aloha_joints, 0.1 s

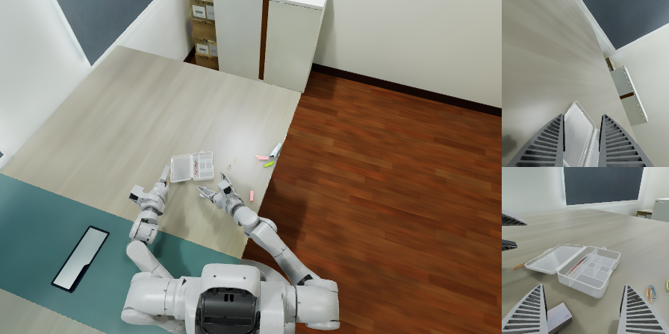R joints -44 -16 -40 -122 24 -48 -14, 546 153 40, 73 57 -38, 61 -79 0, 111. L joints 59 -21 -39 -139 -77 59 37, 551 351 85, 93 4 -36, 34 -43 84, 53. Camera -126 -36 1244, 53 1 -85, 5 -100 2
[1.036, -0.360, -0.680, -2.421, -1.340, 1.023, 0.645, 0.44, -0.761, -0.277, -0.702, -2.133, 0.418, -0.830, -0.241, 0.93]

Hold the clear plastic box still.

[1.052, -0.345, -0.677, -2.419, -1.350, 1.010, 0.649, 0.45, -0.746, -0.258, -0.713, -2.112, 0.411, -0.823, -0.247, 0.95]
